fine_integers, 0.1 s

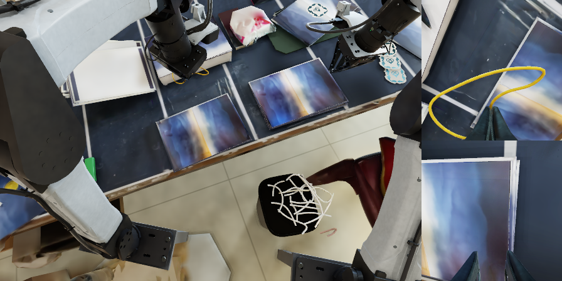R 484 -201 56, -2 30 -95, 48 -83 -27, 22. L 377 155 120, 10 -2 -99, -48 -88 -3, 2. Camera 58 1 562, 34 15 -93, 17 -98 -9
48435,-20074,5622,-27526,-7074,-726,2200,37711,15453,11961,-30323,7696,-1611,171

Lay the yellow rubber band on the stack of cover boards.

48438,-20101,5601,-27543,-7075,-720,2122,40883,17964,11371,-30865,5277,-1504,0
